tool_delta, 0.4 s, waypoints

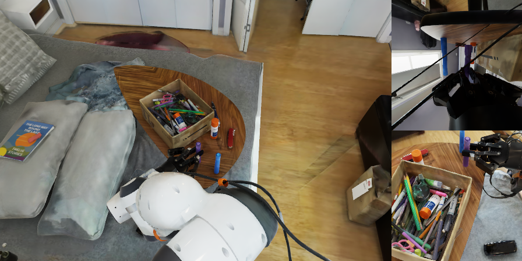R 8 853 540, 73 7 68, -68 0 73, 18. Camera 949, 0 80 59, 100 0 0

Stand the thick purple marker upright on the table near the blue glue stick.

R510497501501500500483
